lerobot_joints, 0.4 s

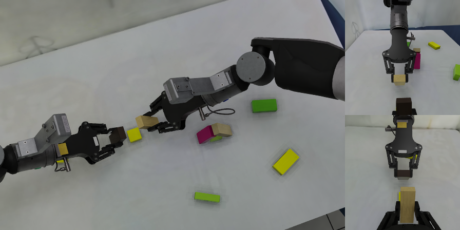R joints 73 40 -116 -78 60 -15 34, 409 -2 65, 2 85 -52, 100 -2 0, 25. L joints -58 49 98 -72 -52 -21 -51, 403 89 59, -1 -88 -47, -100 1 0, 28. Camera 164 38 980, 25 -9 -96, -34 -94 0
{"right_j1.pos": 72.7, "right_j2.pos": 39.8, "right_j3.pos": -116.1, "right_j4.pos": -78.2, "right_j5.pos": 60.5, "right_j6.pos": -15.2, "right_j7.pos": 34.0, "right_grip.pos": 35, "left_j1.pos": -58.4, "left_j2.pos": 49.2, "left_j3.pos": 97.8, "left_j4.pos": -71.7, "left_j5.pos": -52.3, "left_j6.pos": -21.0, "left_j7.pos": -51.0, "left_grip.pos": 39}

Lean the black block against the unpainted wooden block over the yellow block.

{"right_j1.pos": 70.5, "right_j2.pos": 37.9, "right_j3.pos": -115.7, "right_j4.pos": -75.8, "right_j5.pos": 60.5, "right_j6.pos": -18.1, "right_j7.pos": 34.2, "right_grip.pos": 20, "left_j1.pos": -55.7, "left_j2.pos": 47.2, "left_j3.pos": 96.1, "left_j4.pos": -68.1, "left_j5.pos": -53.4, "left_j6.pos": -24.1, "left_j7.pos": -52.0, "left_grip.pos": 23}
